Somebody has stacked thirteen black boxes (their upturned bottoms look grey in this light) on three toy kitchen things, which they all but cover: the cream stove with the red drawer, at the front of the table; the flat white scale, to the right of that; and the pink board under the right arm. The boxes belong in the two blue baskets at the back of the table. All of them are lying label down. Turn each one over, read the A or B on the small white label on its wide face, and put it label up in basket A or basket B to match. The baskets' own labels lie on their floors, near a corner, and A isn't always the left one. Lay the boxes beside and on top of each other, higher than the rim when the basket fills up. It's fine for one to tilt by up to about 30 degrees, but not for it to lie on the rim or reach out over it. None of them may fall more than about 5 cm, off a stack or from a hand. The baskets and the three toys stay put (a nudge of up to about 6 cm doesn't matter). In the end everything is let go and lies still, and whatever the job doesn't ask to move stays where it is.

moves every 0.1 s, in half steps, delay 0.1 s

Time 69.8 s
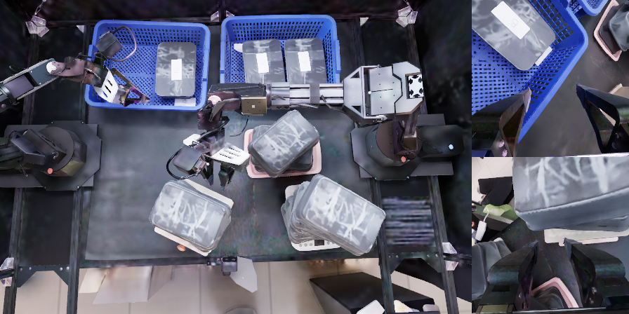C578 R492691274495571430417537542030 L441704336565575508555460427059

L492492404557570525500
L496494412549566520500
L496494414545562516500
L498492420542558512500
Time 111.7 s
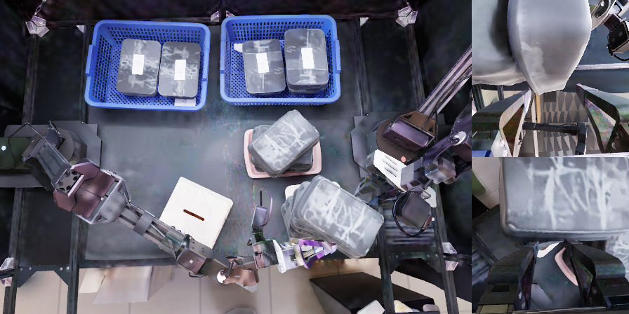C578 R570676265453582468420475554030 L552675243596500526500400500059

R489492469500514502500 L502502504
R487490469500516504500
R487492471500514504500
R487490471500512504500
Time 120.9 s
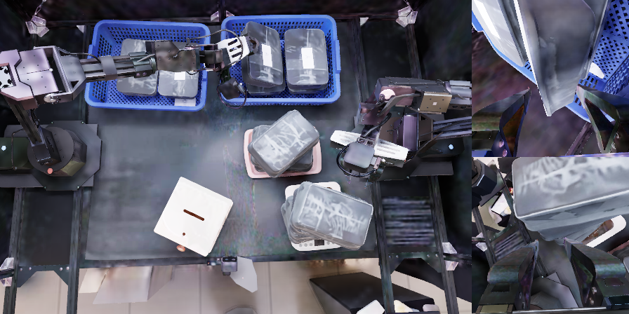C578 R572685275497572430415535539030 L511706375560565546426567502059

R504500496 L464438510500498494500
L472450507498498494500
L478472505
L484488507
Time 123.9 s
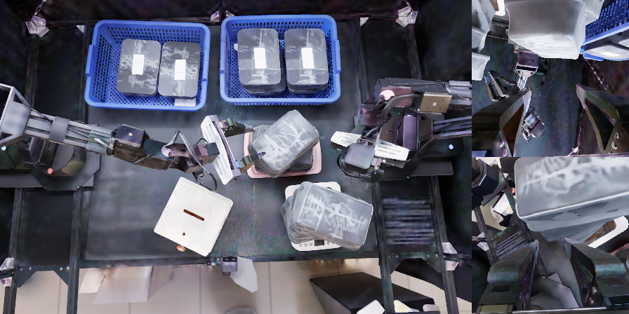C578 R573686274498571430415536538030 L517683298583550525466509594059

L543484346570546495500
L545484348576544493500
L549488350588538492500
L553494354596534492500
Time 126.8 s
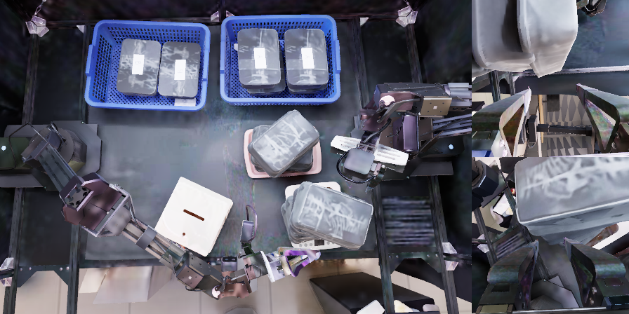C578 R573687271498571430415536539030 L548688239594500535501400499059

R497510468498506500500 L539502530
R497506470500512500500 L523502519
R499502472500516500500 L510502510
R499500474500516502500 L506500506
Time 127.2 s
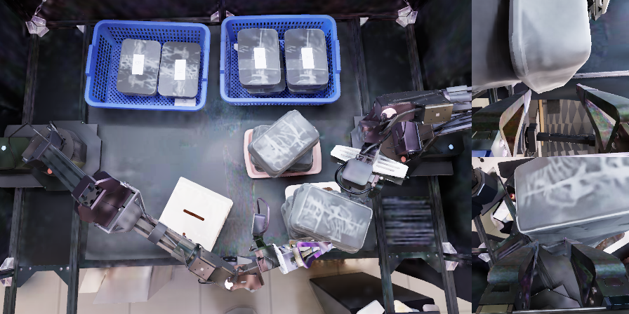C578 R572688266496571430418537543030 L554689243593500536501400499059

R499500476500516504500 L504502506
R499500478500516504500 L504502508
R499500480500516502500 L504502508
R497498482500514502500 L504500510
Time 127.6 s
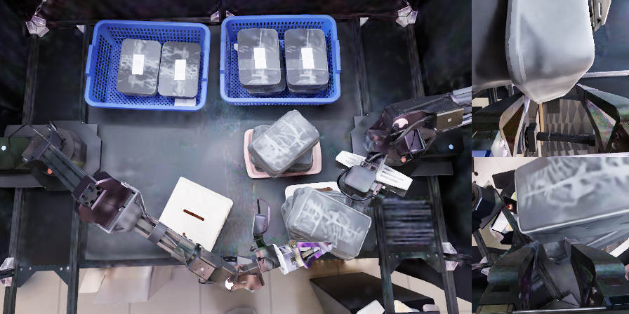C578 R572688261488571430423538551030 L554689243593500536501400499059

R497500482500514504500 L502498508
R495500484502512504500 L502502506
R495500484500512504500
R495500486500510502500
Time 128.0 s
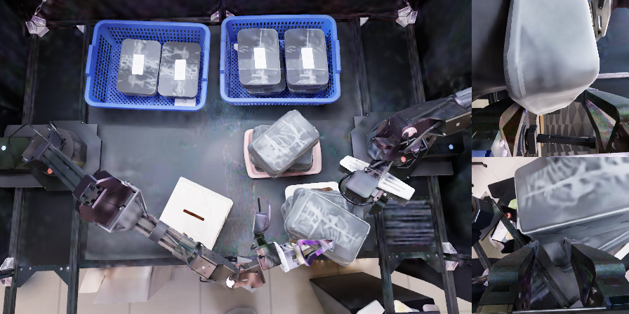C578 R572688258482571432428538558030 L555689244593501536501400500059

R496500490502508504500
R496500490502508504500
R496498490500508504500
R496498496
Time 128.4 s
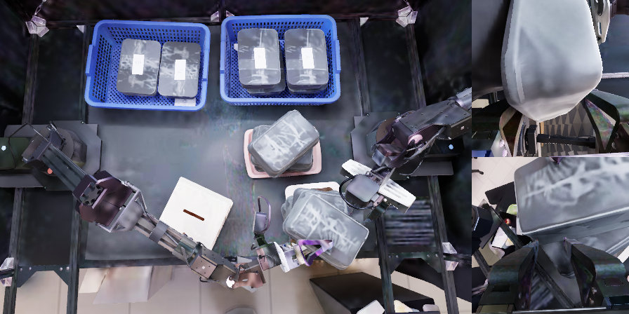C578 R571688255478571433431538562030 L555689244593501536501400500059

hold
hold
hold
R496500502 L500500500498500500460
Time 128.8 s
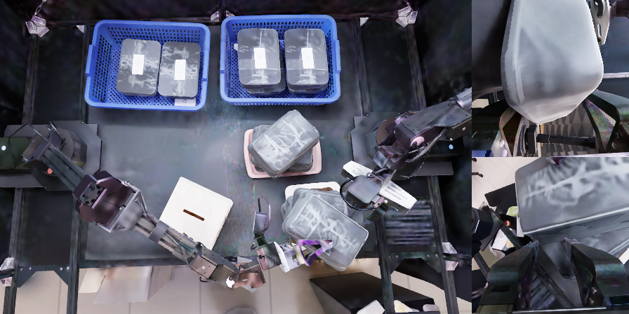C578 R571688255477570433432538563030 L555689244593501536501400500059

L500498500498500498460
L498502498500500500460
L500504500500500500460
L498502498500500500460
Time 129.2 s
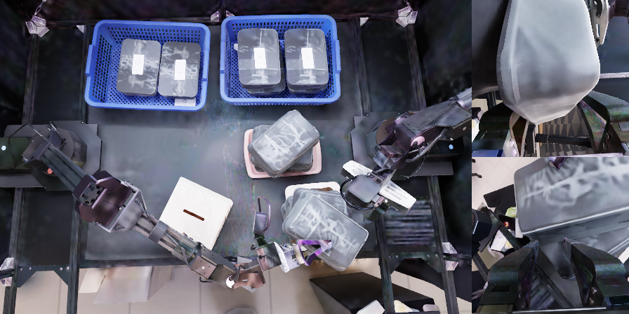C578 R571688255476570433432537563030 L555688244593500536500400500046

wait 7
R506496508 L490488498
R511492515 L478472491
R519484527 L452448500484498499490
R524482535 L430420503468496499490
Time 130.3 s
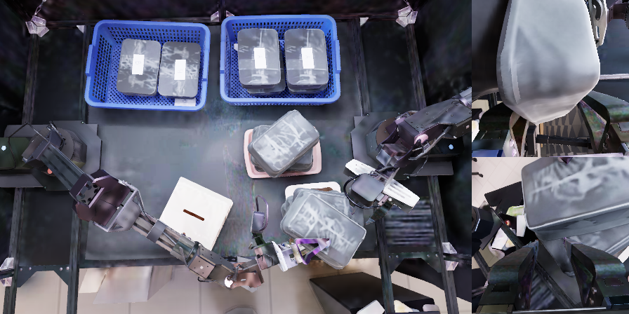C578 R573686256477570433431537562030 L552688245593502537501400501046

R506474548504514504500 L413408530436488489490
R490464556504528510500 L406406552411482482490
R461450558501544516500 L412416578401474478490
R441438561501554524500 L420426593399470475490
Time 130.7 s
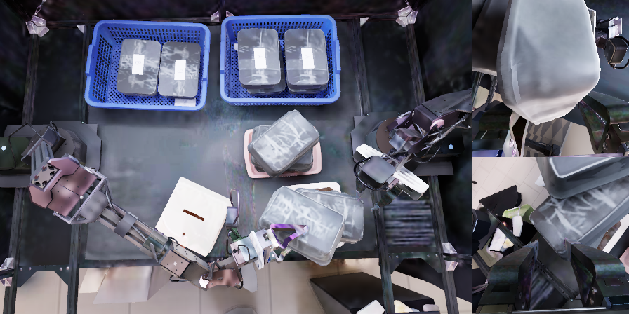C578 R574682264467570436438535570030 L538677251590514542494410543046

R429430561497556528500 L427438605401464470490
R427430559495554530500 L433444613403460468490
R425426559494552534500 L433450617405456466490
R425422559496546538500 L433454619408454464490
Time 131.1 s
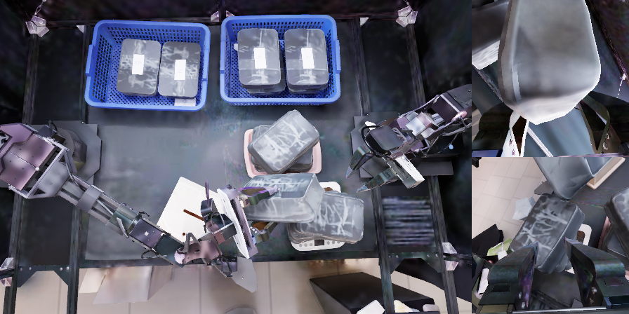C578 R563672275438562451461530587030 L525668269583527549466456583046

R432424553498538540500 L431458621410450462490
R434426553498536538500 L430460623410448462490
R444432546500528536500 L428464625412446460490
R450438542503524532500 L426468623414444460490
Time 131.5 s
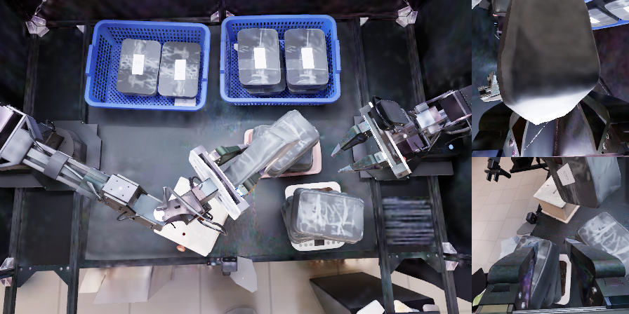C578 R552661284417545467477526594030 L513661291574539555436516575046

R458448534503520526500 L427472615418444460490
R463458530503516522500 L431476607422444460490
R471464523505512518500 L442482584437454467490
R475470523503512514500 L455488566449462474490
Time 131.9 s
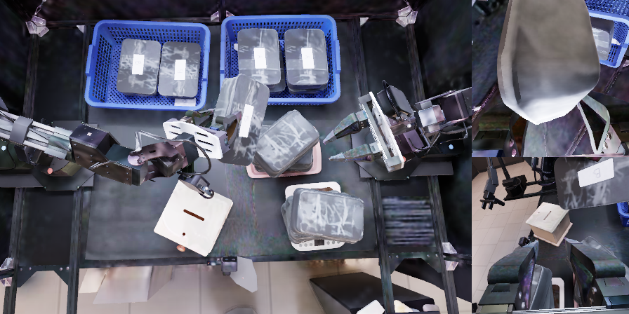C578 R546654289408532476483524596030 L499656312565551557426561530046

R483480513504506508500 L470494545461470480490
R490486510504504504500 L477496533469476483490
R492490508 L489500520482486489490
R492490506 L500500508492494494490
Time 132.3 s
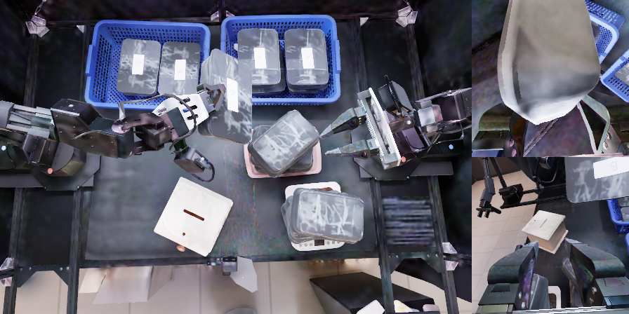C578 R544652291407529479485522596030 L493654321561556556431573501046

R494488506 L506500500
R494490504 L506500498
R496494504 L506500498
R498496502 L508498496
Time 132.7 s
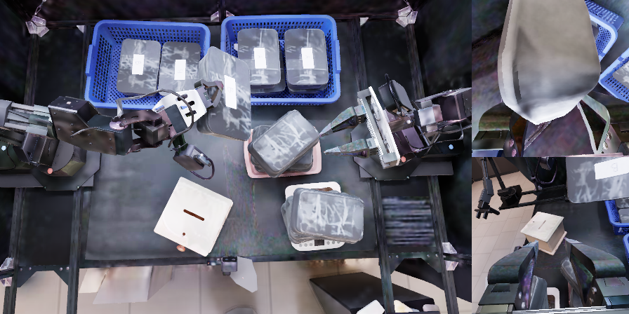C578 R544651291406529480486521597030 L492654321561557556432573499046

L506500498
L506500498
L504500500
L504498498
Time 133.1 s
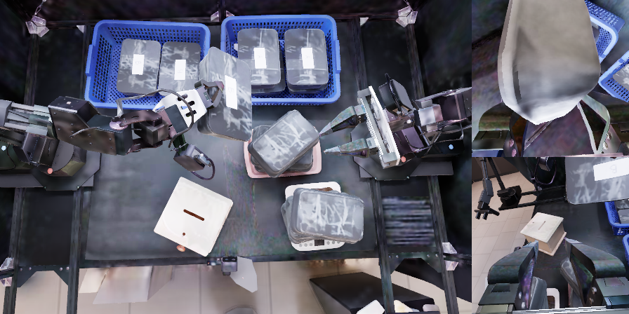C578 R544651291406529480486521597030 L493654321561556555433574499046

hold
hold
hold
hold
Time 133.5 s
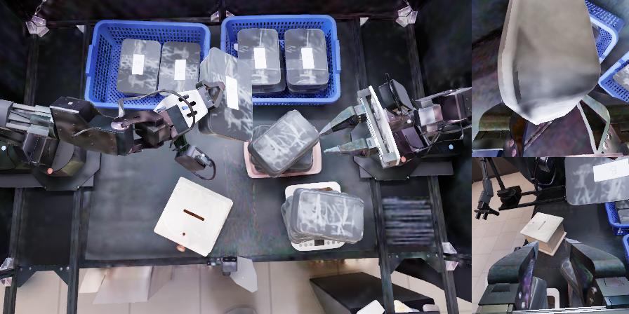C578 R544651291406529480486521597030 L493654321561556555433574499046

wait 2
R500506500502498498500 L492508506484492491490
R502508498504498496500 L485516513469482481490
R504510498504498494500 L475526519453472474490
R504512496504496494500 L471534521445466470490
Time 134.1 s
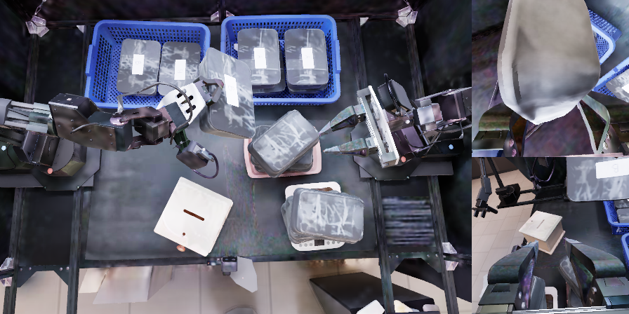C578 R544652292407530481486520597030 L492656322562558553440578484046

R504514492506494492500 L465542520431458465490
R506514494506494492500 L461548520422452460490
R508518494509492488500 L461550518418446460490
R508520494509492488500 L463548516416444460490
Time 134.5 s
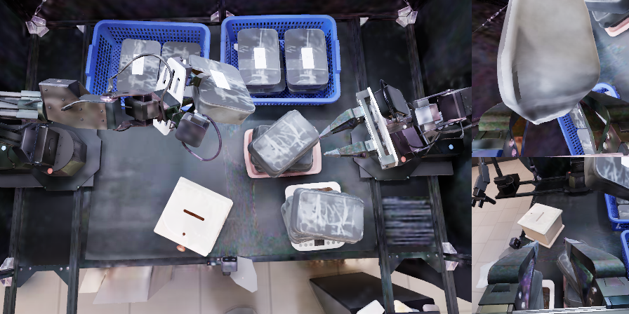C578 R545654290409536479483515597030 L487662326563565543470571437046

R510526494511492486500 L467546511416442460490
R512530493513488485500 L470544509414440460490
R512532491515484483500 L472540507414440462490
R514532493513486481500 L474538505414440464490
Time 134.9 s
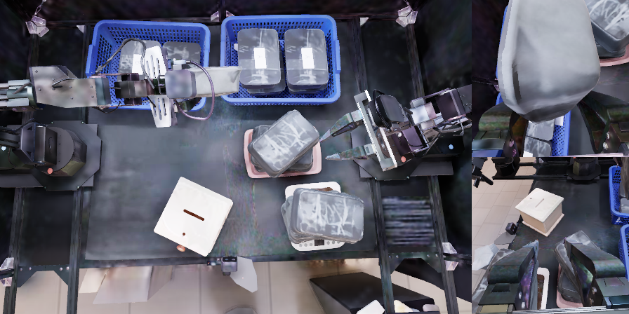C578 R546659290414545476478508597030 L481669329566568532516528405046

R516534493513484481500 L480532505416438464490
R517534489515480481500 L482530505415438466490
R516534491513480481500 L484524509415438466490
R519534489513480481500 L483524511415436466490
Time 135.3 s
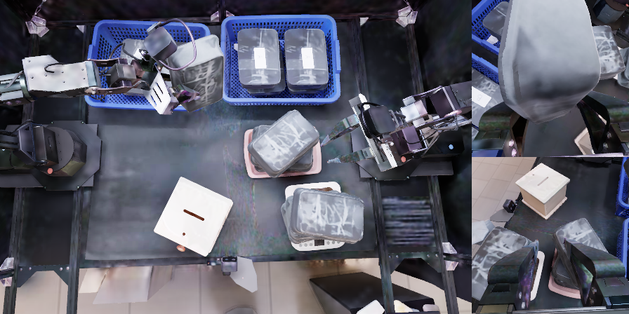C578 R549666289423558473468501595030 L478673330571567522553470421046

R519532489511478480500 L485518515415436466490
R519532487511476480500 L487516517415436468490
R520530491511474482500 L487514523415436466490
R521532487509472482500 L487514525415436466490
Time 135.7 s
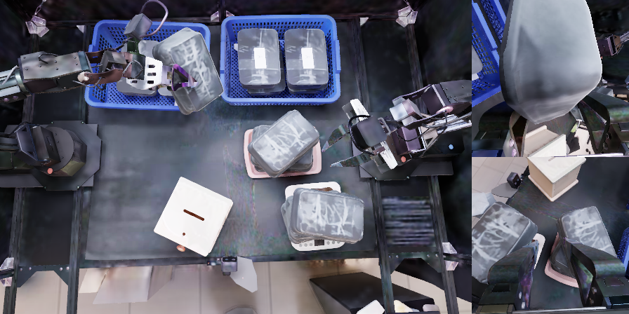C578 R552672287434569469454496589030 L476675333576562517565428476046

R523532487507472482500 L485514531415434468490
R523532487505472482500 L484514535415434468490
R523530487503470482500 L482516539417436468490
R523530487503468482500 L480514541415434466490
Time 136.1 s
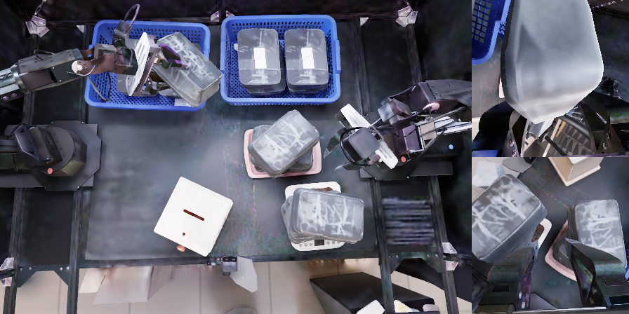C578 R555678286449578463438496578030 L474675339581555519544421543046

R523528485501468484500 L476518545415436466490
R525530483499466484500 L476520547415436466490
R525528483497466484500 L472524549416434464490
R527530485495466482500 L470528549416436464490
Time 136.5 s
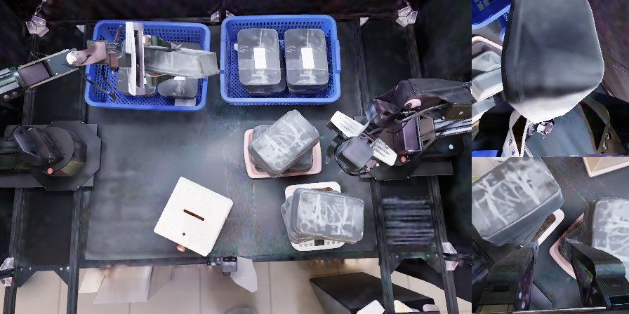C578 R559684284465583456422500563030 L471676348584548526501452588046

R527526483493466484500 L466530551416436462490
R529526483489468483500 L464536548414436462490
R527524483489470485500 L462542546412436460490
R527526483487472485500 L460548544412438458490
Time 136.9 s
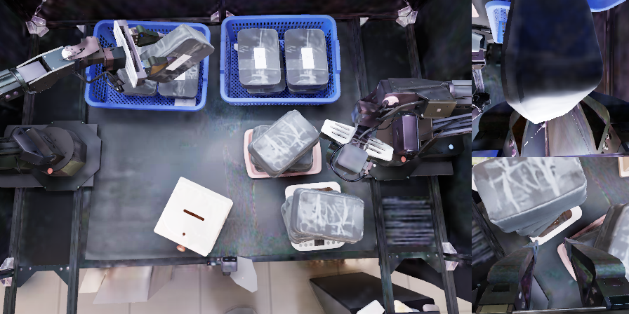C578 R562689283483584449411509545030 L465678358583543535458507591046

R527526481487476483500 L460552542412438458490
R529526481485478483500 L460554540412436456490
R529522481485482483500 L462562534414438456490
R529522483485484483500 L463566530418440454490
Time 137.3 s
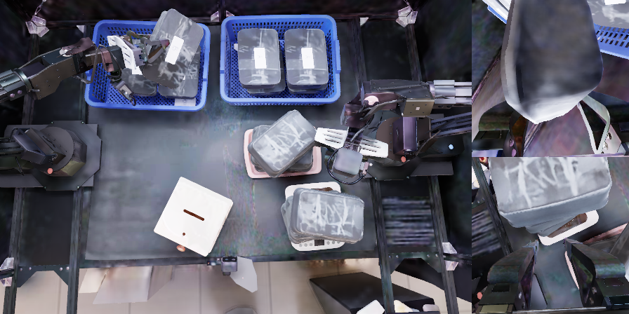C578 R565693281497582442406518530030 L459684367579541545439561551046

R527520483485486485500 L471572521434450463490
R525518483485490485500 L481572513447462474490
R525514483487492485500 L494568502469478485490
R523512485489496487500 L502562498484490493490
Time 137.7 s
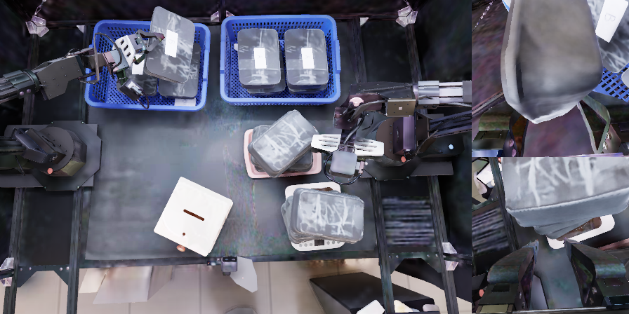C578 R567697279508577437406527521030 L454694372574543551446583509046

R521508485489496487500 L508566492490496496490
R519508487490496490500 L513568489492498498490
R521508487490496490500 L511560486
R521506487490498490500 L507548488
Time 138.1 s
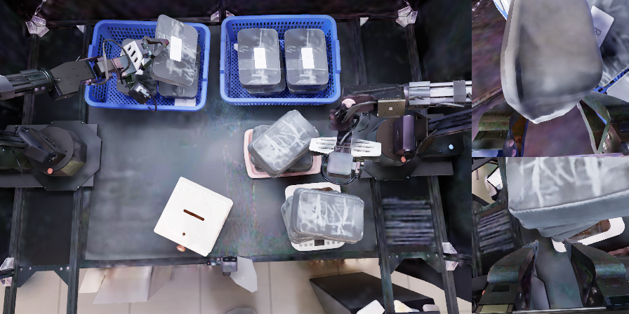C578 R568698278513574434407532518030 L456704373573544552447585504046

R517504489492500492500 L502536490
R514502491494500496500 L500532490
R514500493494500496500 L501524488
R514500495 L499516488
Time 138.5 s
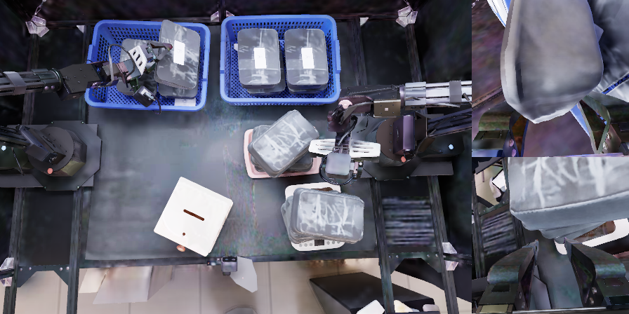C578 R569699277515572433408535517030 L457709373573544552447585503046

R514500493 L497512488
R514500493 L497512488
R510498494 L497512488
R506498496 L499510488
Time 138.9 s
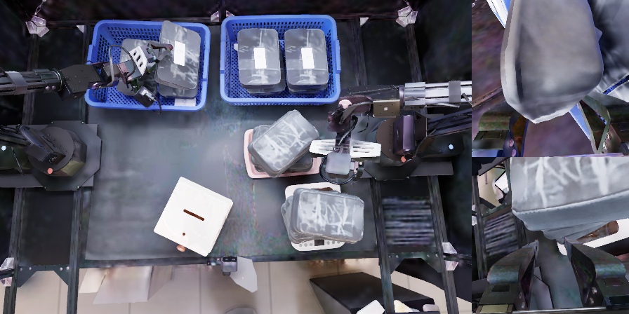C578 R570699277516571432409537517030 L457709373573544552447585502046

R504498498 L498510490
L498506494
hold
hold
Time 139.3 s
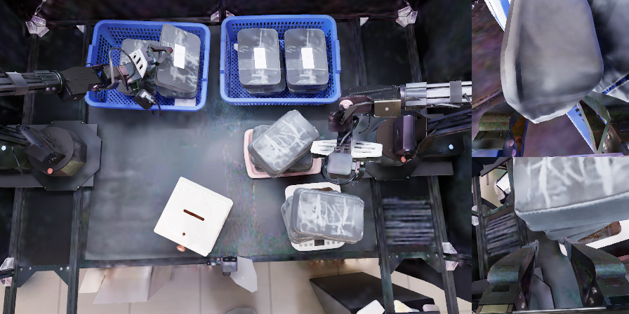C578 R570699276516571431409537516030 L457710371573544551447585502046

hold
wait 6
L500498502502500500514
L500500500500500500514
L500500498500500500512
